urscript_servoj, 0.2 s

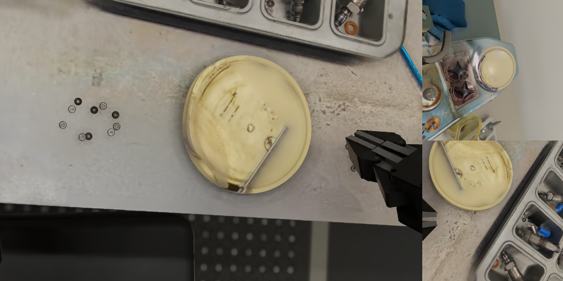R joints 43 -19 12 -159 35 84 42, 194 -209 52, 38 21 -90, 47 -88 0, 5. L joints 27 23 67 -154 1 75 -87, 258 428 308, 75 -33 -57, -41 -91 0, 107. Camera 145 210 699, 8 -37 -93, -3 -93 36
servoj([0.7576, -0.3261, 0.2144, -2.7796, 0.6140, 1.4682, 0.7332]) # right
rq_move(244) # right
servoj([0.4681, 0.4077, 1.1626, -2.6936, 0.0123, 1.3020, -1.5168]) # left
rq_move(0) # left

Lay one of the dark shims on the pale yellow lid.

servoj([0.7544, -0.3271, 0.2172, -2.7798, 0.6127, 1.4629, 0.7348]) # right
rq_move(253) # right
